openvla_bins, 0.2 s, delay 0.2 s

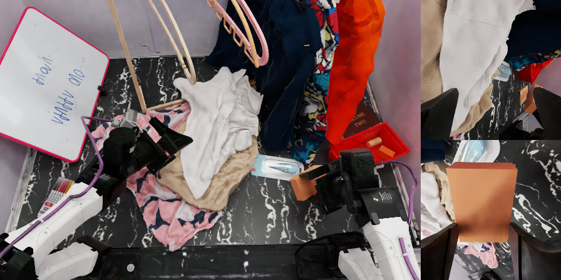R 255 118 887, -11 -6 99, 38 92 10, 60. L -85 20 910, 55 -41 73, 54 -49 -68, 91. Camera 957, -1 -51 -86

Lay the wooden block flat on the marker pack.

112 129 127 138 111 125 130 138 129 124 122 145 130 255
